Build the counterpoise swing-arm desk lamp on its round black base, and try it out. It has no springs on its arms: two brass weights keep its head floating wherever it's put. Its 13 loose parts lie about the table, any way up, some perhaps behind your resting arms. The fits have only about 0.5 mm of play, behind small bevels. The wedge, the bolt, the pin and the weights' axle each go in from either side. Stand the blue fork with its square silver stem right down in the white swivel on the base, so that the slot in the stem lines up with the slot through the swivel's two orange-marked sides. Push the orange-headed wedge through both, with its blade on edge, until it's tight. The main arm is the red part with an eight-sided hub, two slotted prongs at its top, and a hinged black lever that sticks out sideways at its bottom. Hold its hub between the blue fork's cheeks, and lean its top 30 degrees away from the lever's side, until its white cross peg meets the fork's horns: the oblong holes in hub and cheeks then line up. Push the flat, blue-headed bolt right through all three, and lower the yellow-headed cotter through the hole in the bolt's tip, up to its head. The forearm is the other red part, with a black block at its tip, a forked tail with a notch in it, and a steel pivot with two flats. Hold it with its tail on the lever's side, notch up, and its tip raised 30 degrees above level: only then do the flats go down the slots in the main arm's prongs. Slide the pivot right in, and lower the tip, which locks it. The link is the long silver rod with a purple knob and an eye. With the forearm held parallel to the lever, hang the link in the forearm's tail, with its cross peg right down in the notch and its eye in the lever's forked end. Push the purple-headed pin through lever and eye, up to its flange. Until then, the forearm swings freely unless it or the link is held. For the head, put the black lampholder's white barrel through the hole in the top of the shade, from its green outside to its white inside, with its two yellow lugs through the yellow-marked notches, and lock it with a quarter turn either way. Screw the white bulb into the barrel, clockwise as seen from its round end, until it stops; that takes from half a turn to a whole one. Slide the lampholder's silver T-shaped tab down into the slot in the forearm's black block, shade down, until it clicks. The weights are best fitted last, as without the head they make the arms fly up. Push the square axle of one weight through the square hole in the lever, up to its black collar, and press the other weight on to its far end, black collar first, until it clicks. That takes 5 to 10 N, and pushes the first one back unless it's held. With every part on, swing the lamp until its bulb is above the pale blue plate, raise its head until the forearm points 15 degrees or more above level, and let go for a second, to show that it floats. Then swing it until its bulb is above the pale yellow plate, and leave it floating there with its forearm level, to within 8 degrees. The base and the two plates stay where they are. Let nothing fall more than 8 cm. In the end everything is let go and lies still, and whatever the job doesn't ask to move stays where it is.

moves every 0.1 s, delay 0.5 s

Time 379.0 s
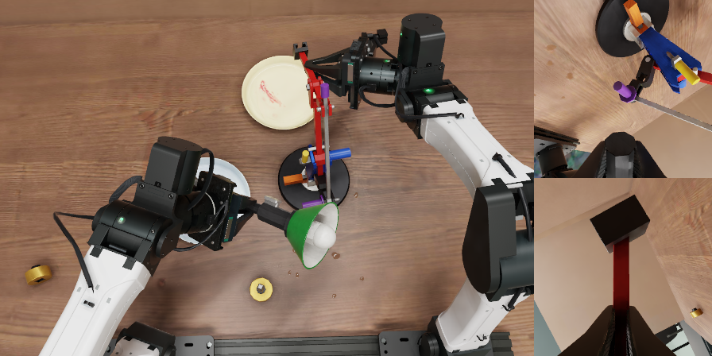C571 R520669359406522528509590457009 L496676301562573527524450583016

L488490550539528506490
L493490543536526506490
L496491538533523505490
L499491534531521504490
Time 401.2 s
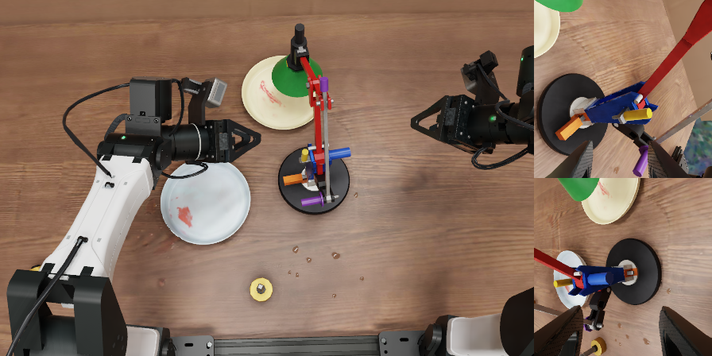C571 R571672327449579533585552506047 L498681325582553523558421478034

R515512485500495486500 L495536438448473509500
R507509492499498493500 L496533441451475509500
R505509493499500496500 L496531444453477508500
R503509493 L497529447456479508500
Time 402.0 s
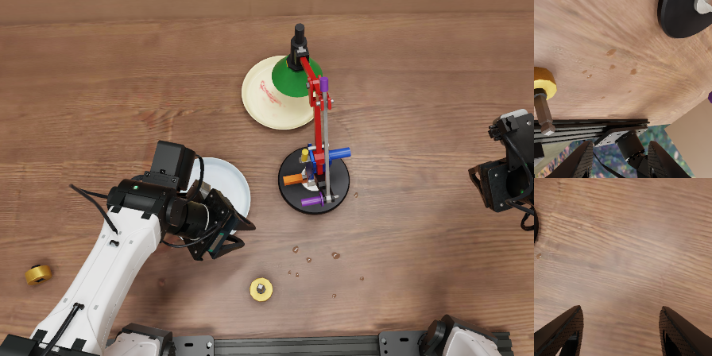C571 R591675314488587548596498529047 L495696290568573492555457571034

L504513482488495502500
L502509486491497501500
L502508488492499501500
L501508488493500501500
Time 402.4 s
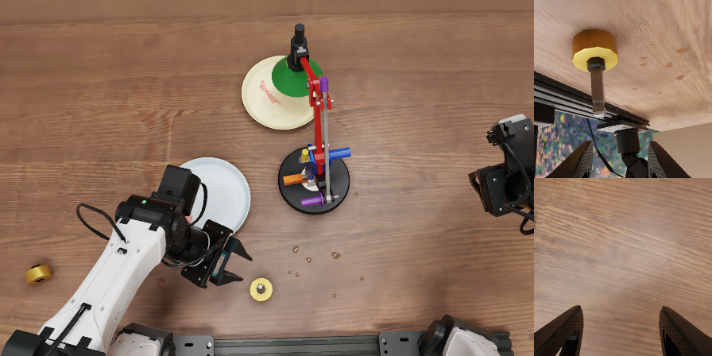C571 R592677313490587548596496528047 L494704277566572478542489590034

L501508488494500501500
L501507490494500501500
L501505493496500500500
L500502497
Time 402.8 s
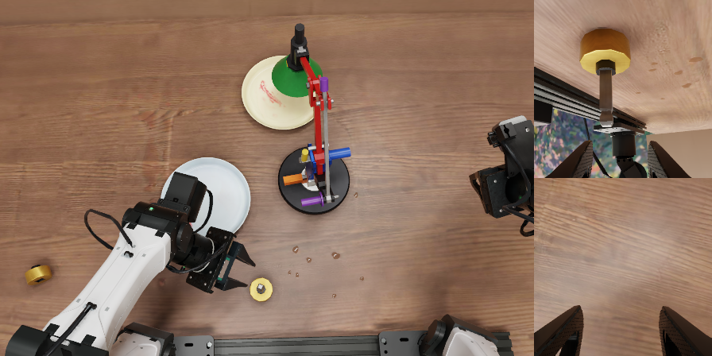C571 R592677312490587548596496528047 L495705276566572477539494592034

L500501498
hold
hold
L505511498
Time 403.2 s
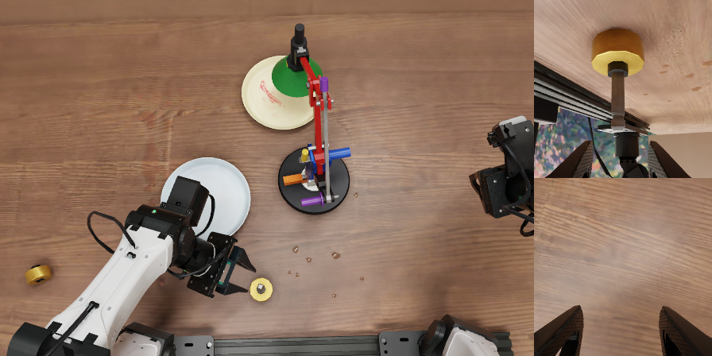C571 R592677312490587548596496528047 L495707273565571474539498592034

L510522496
L512527492
L512527490495499502500
L509521492495498502500
L507516494496498502500
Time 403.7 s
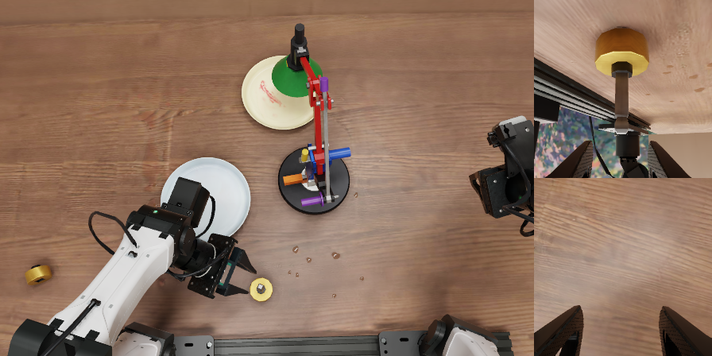C571 R592677312490587548596496528047 L496708273566571474539497592034

L503508497497497502500
L501503499498498501500
hold
hold
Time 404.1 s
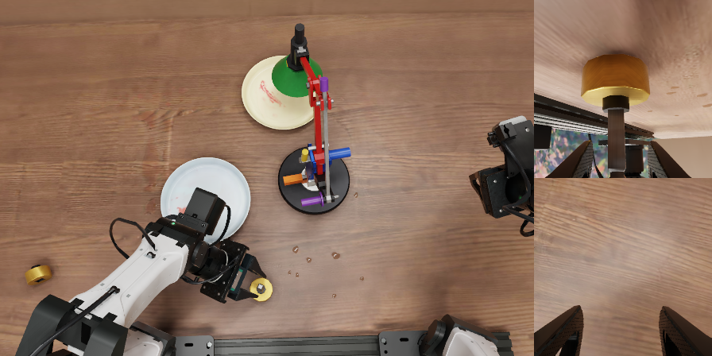C571 R592677312490587548596496528047 L500717271566571473541497591034

hold
L500501501500500500466
L500501501500500501466
L500500500500500501489
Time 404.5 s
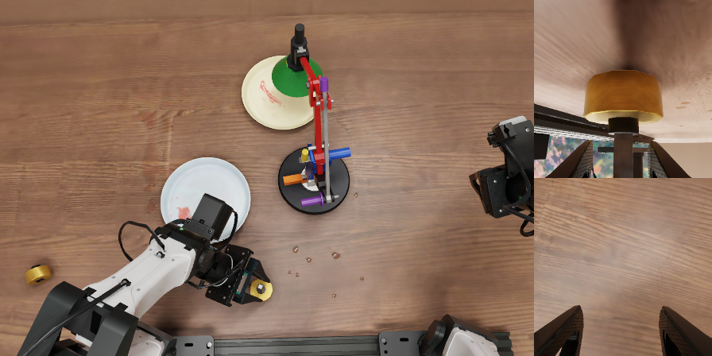C571 R592677312490587548596496528047 L501719270565570473539499592034

L499500501500500501491
L499500501501500500491
L500500501501500500491
hold
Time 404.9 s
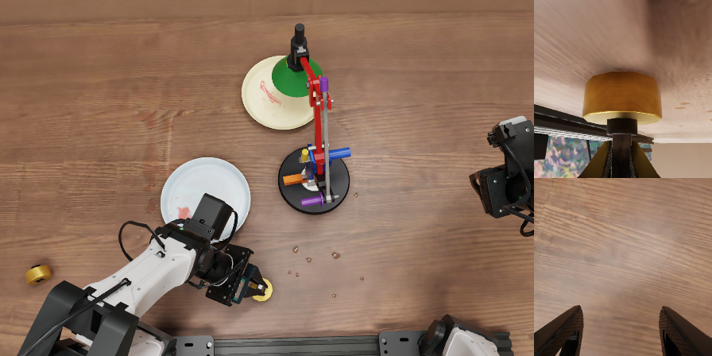C571 R592677312490587548596496528047 L501719270566570473539499592011

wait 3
R484495497499500509500 L497490501
R468490494497501517500 L495480501500499501491
R446481489495503530500 L496470505503500500491
R432470489496505538500 L502462515508502495491
R423460489497507544531 L507461523516506491491
R419456489497509547531 L508465523521510488491
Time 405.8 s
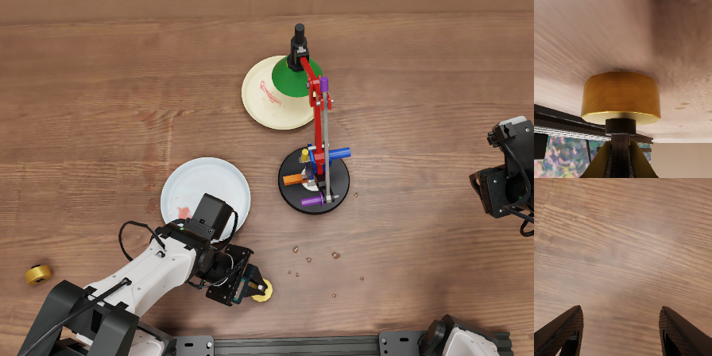C571 R592677312489587547596497528047 L501719270565571472539501592010

R418456485494509550514 L509467522527515487491
R417461481489508552500 L509468521531519487491
R422469477484507551500 L510466523536522486491
R427473475480506550500 L511464524540525486491
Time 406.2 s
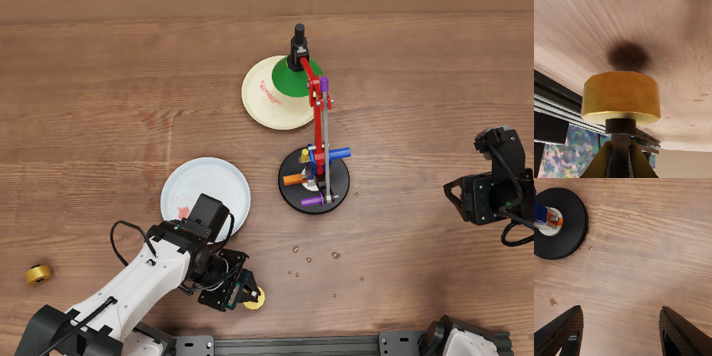C571 R578675307467585541594525525056 L498714267561573469540505591010

R437478475476506545500 L511463524542527486491
R445484477473506541500 L511462525544528487491
R457497488472506529500 L512460526547530487491
R469509501474507518500 L512457527550531488491
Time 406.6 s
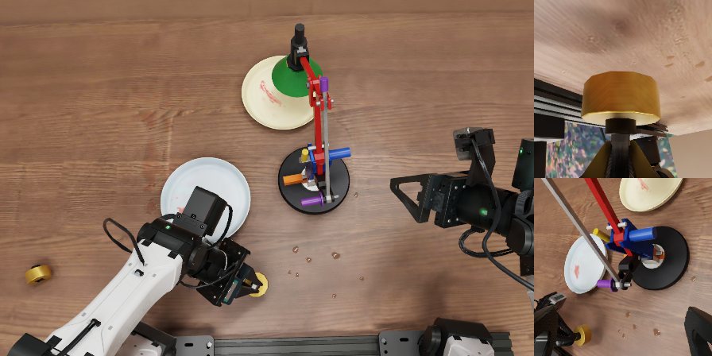C571 R550661304432555548571566525078 L499707272564574478554478581010

R484512509480508508500 L512455527553532489491
R494512510486508503500 L512454527555533490491
R499508508492506500500 L512453527555532492491
R499505505495504500500 L511453526555532494491
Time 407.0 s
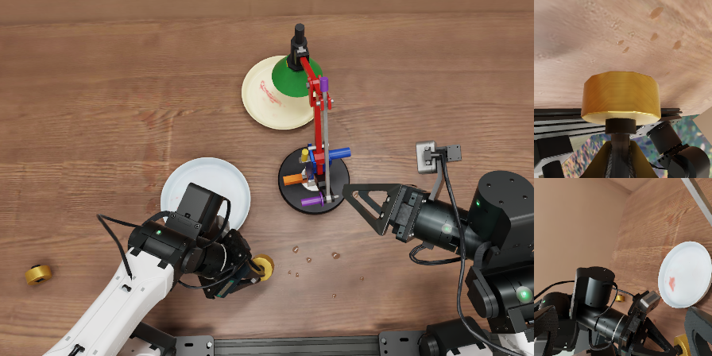C571 R529651296412524542535591522078 L501701276566574489568448552010

R499505504497503499500 L511452525555530495491
R498504504497502499500 L511452524555529496491
R499504503 L511450524556529498491
R499502502 L511449523557529499491
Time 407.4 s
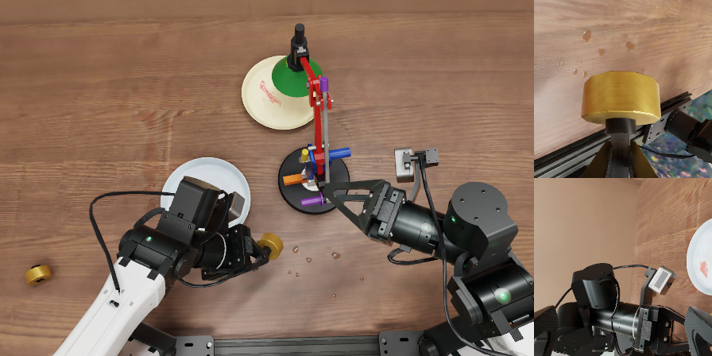C571 R525653297413523543529595507078 L502694282570572500572431508010

L511447523559528501491
L511446522560528502491
L510445522561526503491
L510444522561525504491
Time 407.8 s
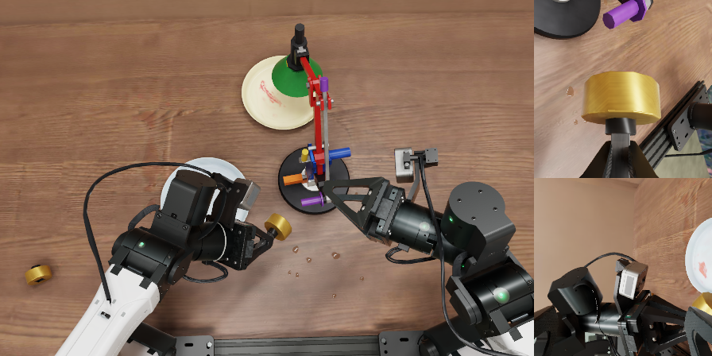C571 R525654298414525544529596503078 L504686289573567515564440452010

L509445519559523506491
L509445518558522507491
L508448515551518506491
R500498500 L507451512544515504491
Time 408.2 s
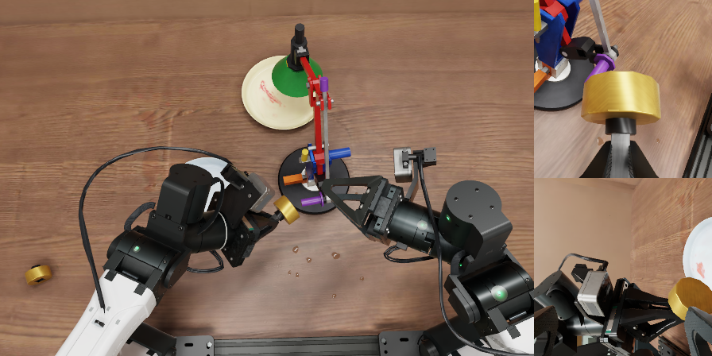C571 R525654298414525544530595503078 L506679295576558528548477416010

R500498500 L505459507531510502491
R500498500 L504464504522507500491
R500498500 L504466503516505498491
R500498500 L504465503513503496491
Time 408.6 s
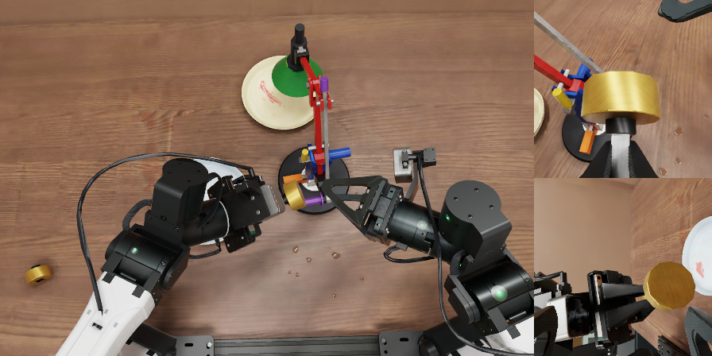C571 R525654298414526544530595502078 L508671301579548538529524407010

R500498501 L504465503512503496491
R500498500 L504466502511503496491
R500498500 L503471501509502496491
R500498500 L503481499506502497491
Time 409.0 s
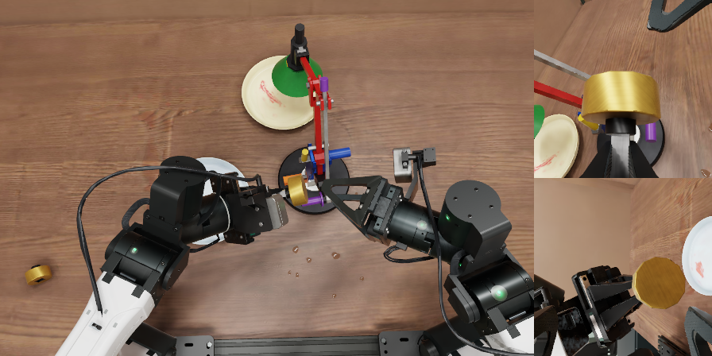C571 R525654298414526544530595502078 L509670302580546540521540411010

R500498500 L502492498502502498491
R500498500 L502498498
R500498500
R500498500
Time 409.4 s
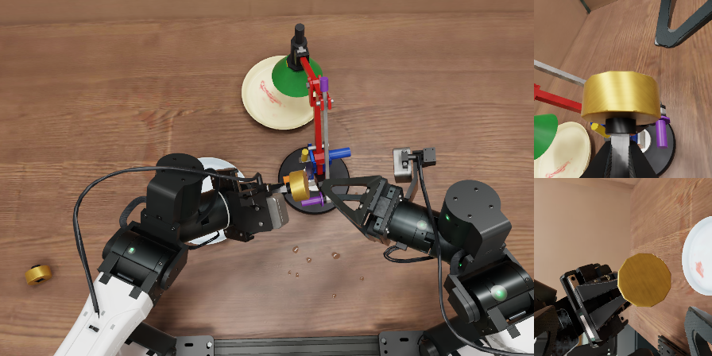C571 R525655298414526544530595502078 L509663304581541543521547414010

R500498500
hold
hold
hold
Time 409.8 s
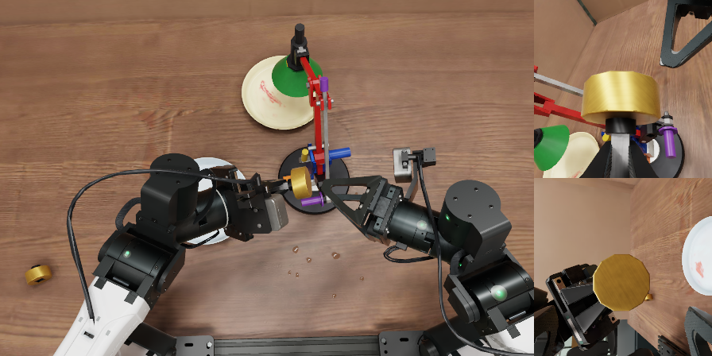C571 R525655298414526544530595502078 L510661303582539542521549415010

hold
R495501502
R490502504
R485505507
R484508510
R484509511498503500500
R484510512498503500500
R487511511497503500500
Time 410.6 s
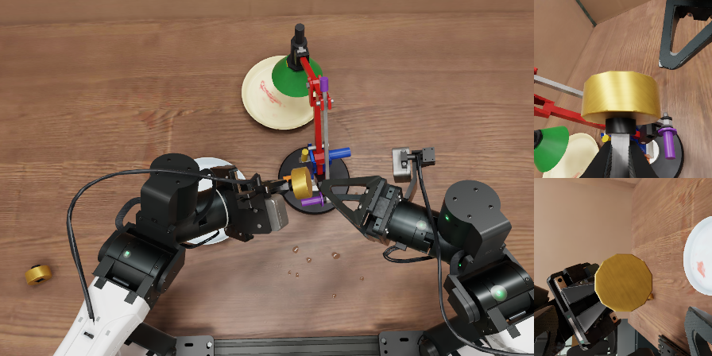C571 R523654298413525543530595504078 L510661303582538542520549415010

R489510510497503500500
R494508506497503500500
R498506504498503500500
R500504503
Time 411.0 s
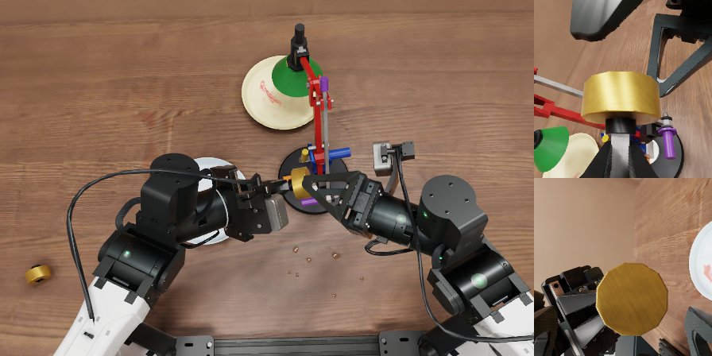C571 R517655301413525543530595506078 L510661303582538542520549415010

R501504502
R500504501
R500504501
R500505500
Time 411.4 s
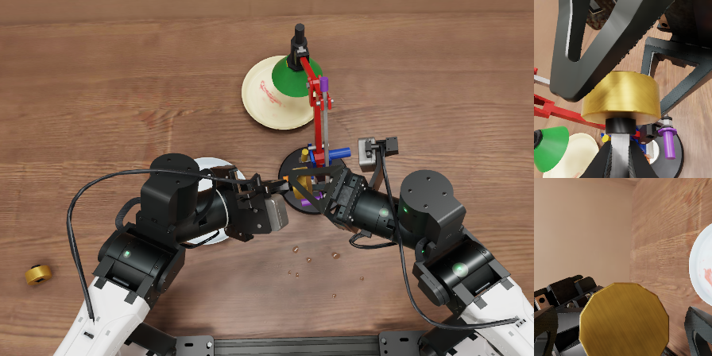C571 R514657303414526543530595504078 L510661303582538542520549415010

R500505500
R500506500
R500506500
R500506499
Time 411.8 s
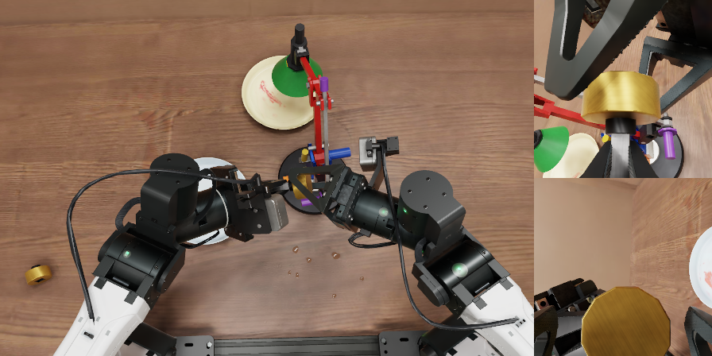C571 R514657304414525545530595504078 L510661303582538542520549415010

R501505499
R501505499
R501503499
hold
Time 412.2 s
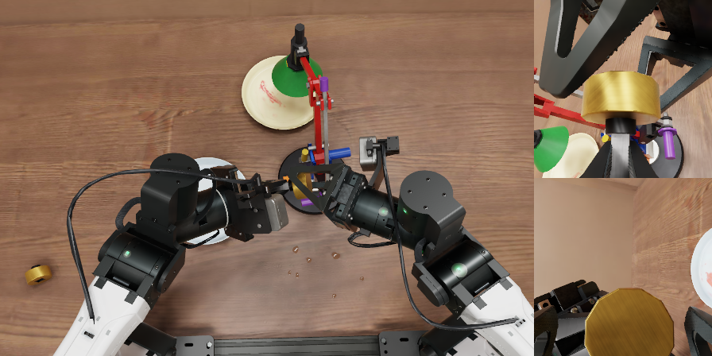C571 R514657304414525545530595504078 L510661303582538542520549415010

hold
hold
hold
R500500500500499500460
R500500500500500500460
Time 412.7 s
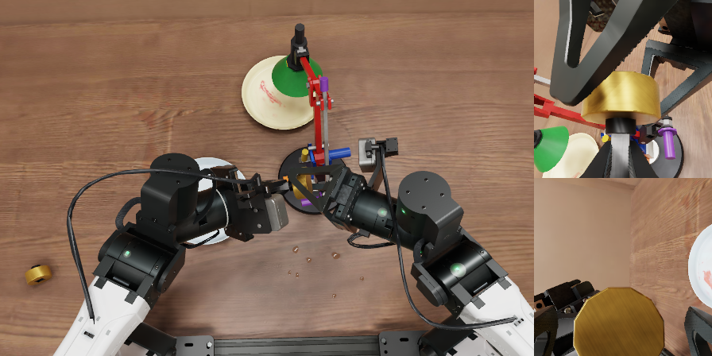C571 R514658304414526545530595503078 L510661303582538542520549415010

R500499500500500500460
R501500500499500500460
R500500500500500500460
R500500500500500500460
hold
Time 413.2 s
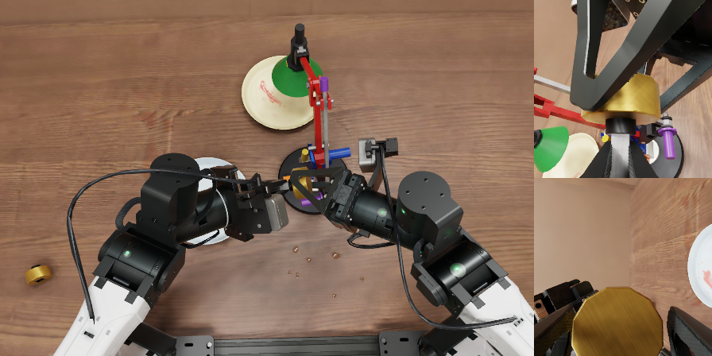C571 R514658304414526545530595503051 L510661303582539542520549415010

hold
hold
hold
hold
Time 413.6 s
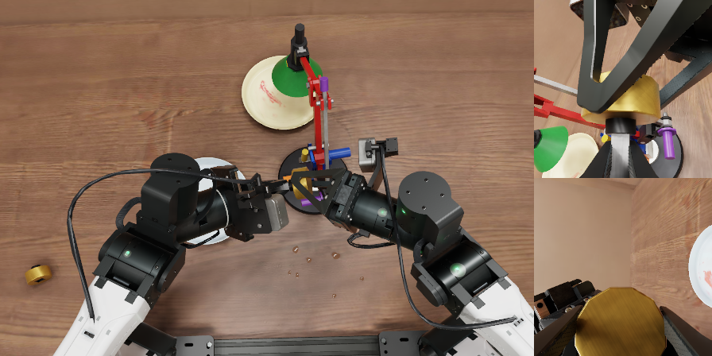C571 R514658304414525545530595503045 L510661303582539542520549415010

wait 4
L500500501500500500516
L500500501500500500516
L499501500500500500512
R499496500 L499506499
R499496500 L499506499
R499496500 L499506498
R499496500 L491502494
R499496500 L482498490
R499496500 L472492486
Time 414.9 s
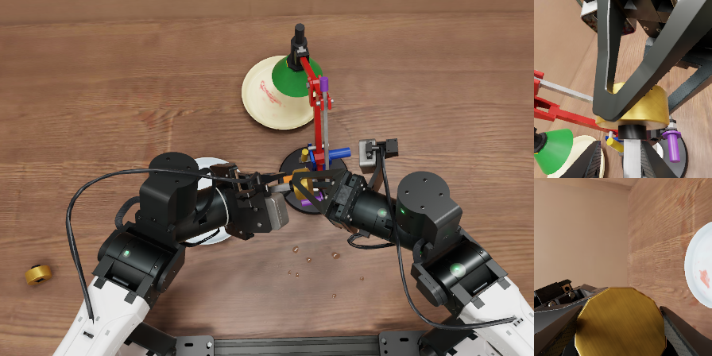C571 R515659304415527545531595501045 L510660304583537543521550416024

R500495500 L466487485
R500496499 L466497494501494501540
R499496499 L467509503499489502540
R500497500 L464522510495484503524
R500497500 L460533513491482503506
R500497500 L452542513488478503500
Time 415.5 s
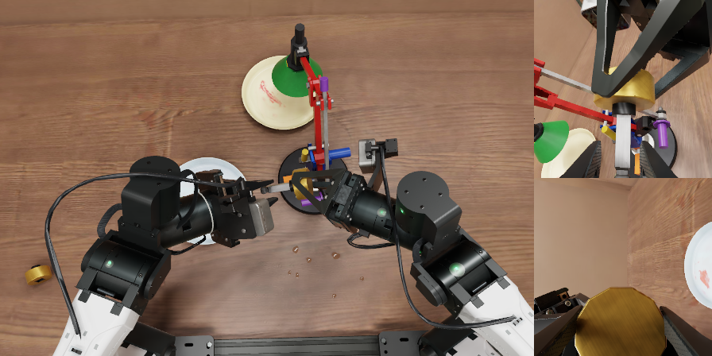C571 R514659304415527545531595502045 L502657299582539542522546414024

R500498500 L446546511487476502500
R500498500 L436548508486473501500
R500498500 L430550505486472500500
R500498500 L427552499486472499500
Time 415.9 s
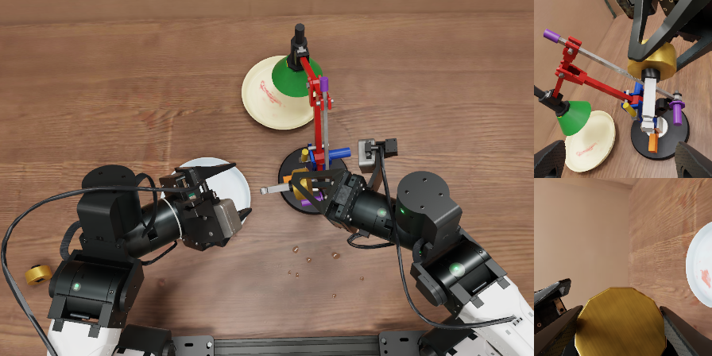C571 R514659304415526545530595502045 L491656302575537554535548419069

R500498500 L428552493486473498500
R500498500 L430551487486473496500
R500498500 L431550482487474495500
R500498500 L436547477488475495500
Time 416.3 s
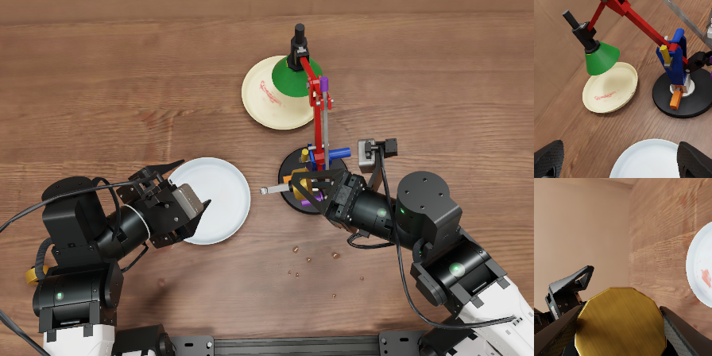C571 R514659304415526545530595502045 L470665306555544571559540430069

R501498500 L441545474489476494500
R501498500 L452542473491479494500
R500498500 L461539474492482493500
R500498500 L470536476493485493500
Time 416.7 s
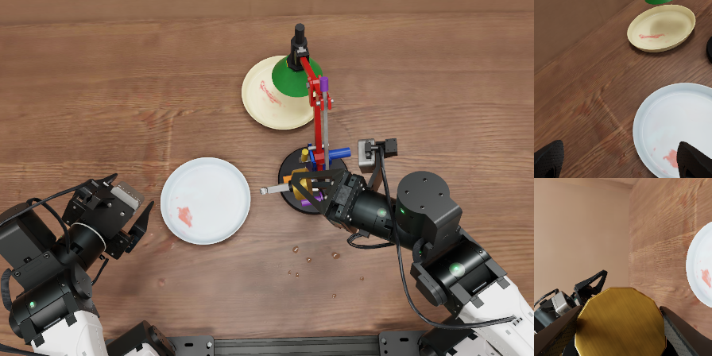C571 R514659304415526545530595502045 L443676305529551581582531452069

R500498500 L474532477493486494500
R501498500 L478532476494486493500
R501498500 L478533475494485493500
L478535473493483491500
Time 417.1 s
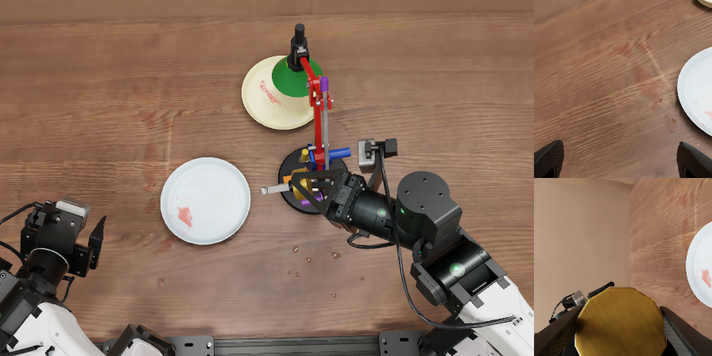C571 R514659304415526545530595502045 L425685299510556582593524472069

L478536471493482490500
L476540466492478488500
L475543462492475486500
L476546458493470484500
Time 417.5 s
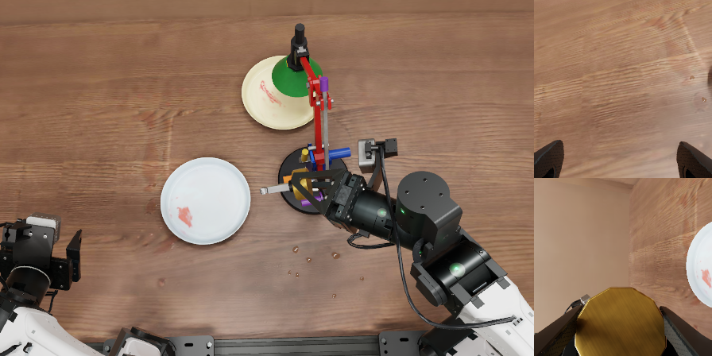C571 R514658304414526545530595502045 L412691292497559581598519490069

L478548455494468482500
L488548469495474483500
L497548483496481484500
L507539492496488486500
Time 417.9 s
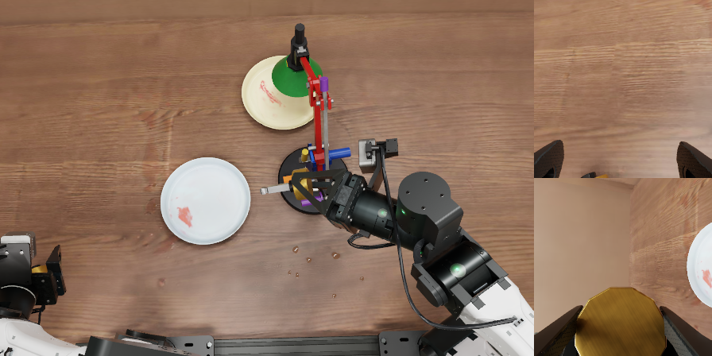C571 R514658304414526545530595502045 L400697284483562577598515510069

L512530493497492487500
L513522494497495490500
L513520495497497492500
L513519495497498493500
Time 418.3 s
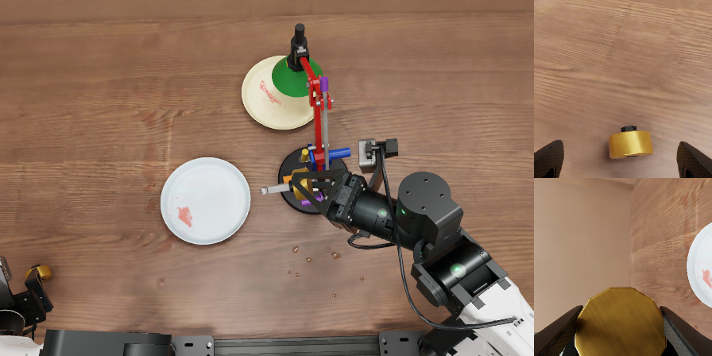C571 R514658304414526545530595502045 L390706275468564569593509535069

L513519495497498493500
L510515496497498494500
L506509498498499497500
L503505498
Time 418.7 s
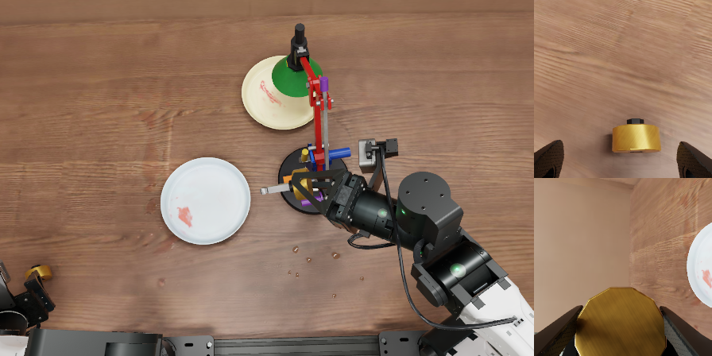C571 R514658304414526545530595502045 L389709274467566568592505540069

L502503499
L501501500
hold
hold
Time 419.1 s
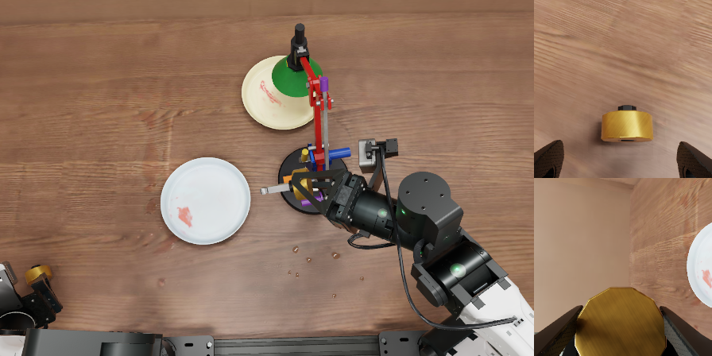C571 R514658304414526545530595502045 L392712273469569566591501541069

hold
hold
L498510506
L496521511
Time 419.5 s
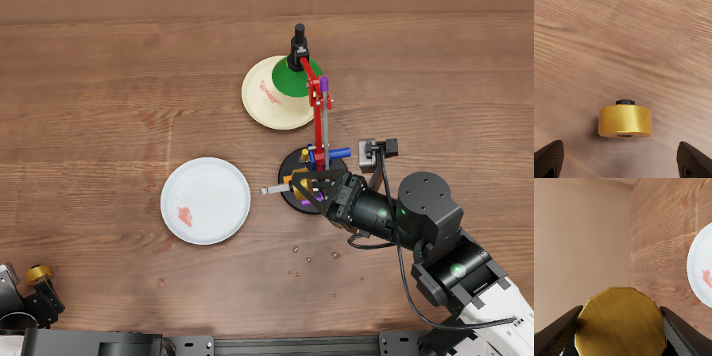C571 R514658304414526545530595502045 L393713273470570565591500542069

L497528515
L498530514500499496500
L498524511500498496500
L498519508500498496500
L499510505500498498500
L499504503
L500501502
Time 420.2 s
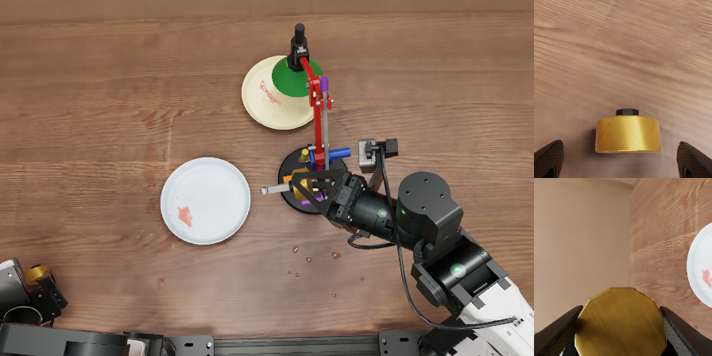C571 R514658304414526545530595502045 L390721277469569566592503540069

hold
L499500502
hold
hold
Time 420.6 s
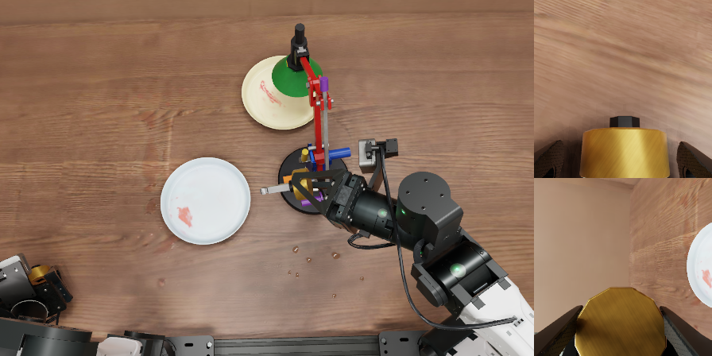C571 R514658304414526545530595502045 L390726279470570565591500541069

hold
L499499500500500500460
L500499500500500500460
L499499500500500500460
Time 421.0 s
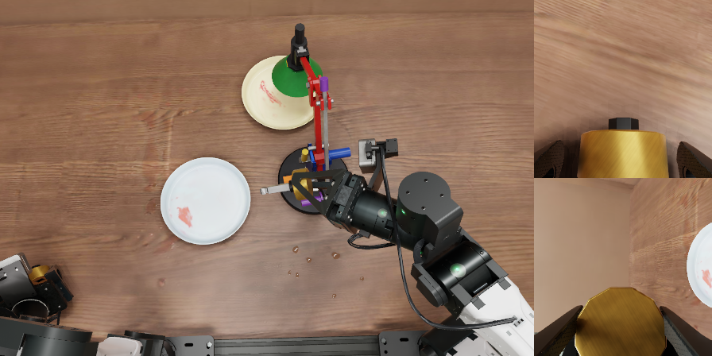C571 R514658304414526545530595502045 L390726279470570565591500542069

L499499500500500500460
L499499500500500500460
L499499500500500500460
hold
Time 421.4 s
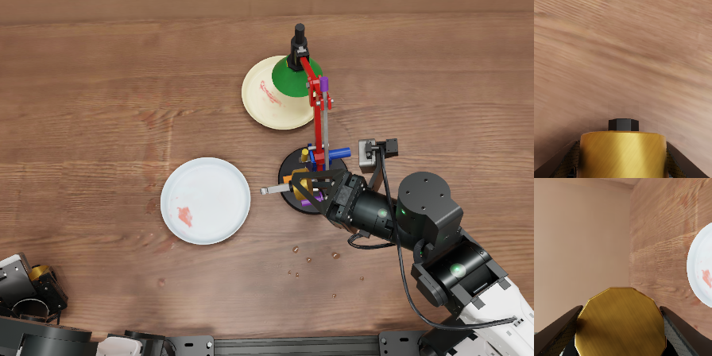C571 R514658304414526545530595502045 L390726279470570565591500542044

hold
hold
hold
R513502504495500500490 L500484497
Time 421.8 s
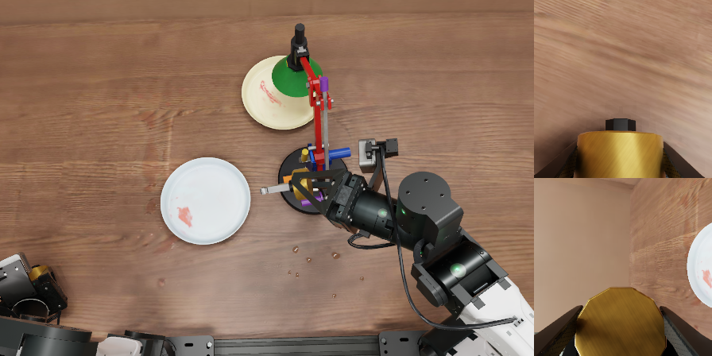C571 R514658304414526545530595503045 L390726279470570565591500542044

R527505507491500501490 L501468494
R542509510486500502490 L507459517498511509490
R547512508483498504490 L503451543498523522490
R544514505481496505490 L511457563499532527490
R537515503480493507490 L523469568499535526490
R531518503481492507490 L533477565500535525490
R527518504483492508490 L536476564502534526490
R523519505485493508490 L540474560505532526490
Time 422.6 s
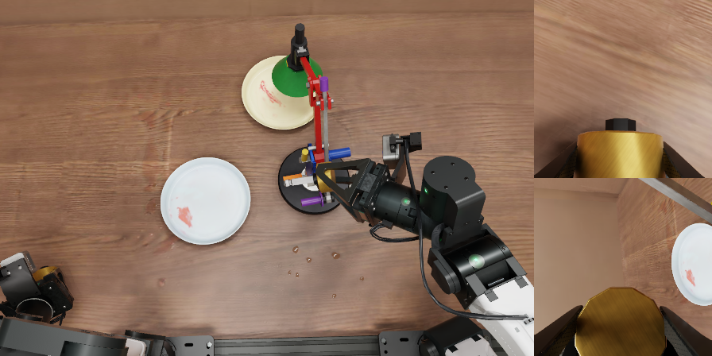C571 R526662308418533546531594487045 L396721280477574563593497538044

R520520507486494508490 L545473557507531525490
R517523508485495509490 L549473551510529524490
R515527509483496509490 L553474547511528522490
R511532510481497509490 L552476538512525519490
